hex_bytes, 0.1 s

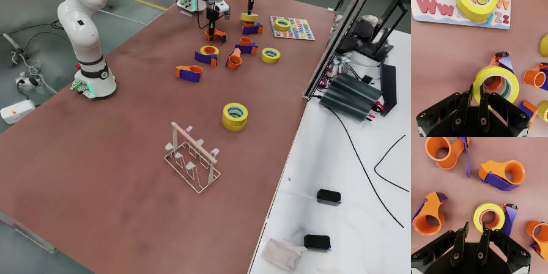R 86 774 1342, 3 100 -7, -8 -7 -99, 40. L 369 795 1728, -1 96 -29, -10 -29 -95, 21. Camera 873, 5 80 60, 100 -6 0

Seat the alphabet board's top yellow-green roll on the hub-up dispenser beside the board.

8538CB7CB8067FF85C8D1801819807800800800FF9
